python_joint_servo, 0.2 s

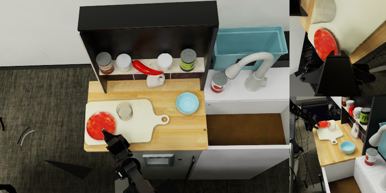R joints 35 -1 55 -3 -6 91, 239 173 28, 51 40 -76, -60 -47 -65, 13. Camera -1 0 937, 39 7 -92, 1 -100 -7
arm.servo_j([0.605, -0.015, 0.968, -0.052, -0.098, 1.582])
arm.gripper.move(0.013)

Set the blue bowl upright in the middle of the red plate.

arm.servo_j([0.566, -0.155, 0.986, -0.097, 0.032, 1.630])
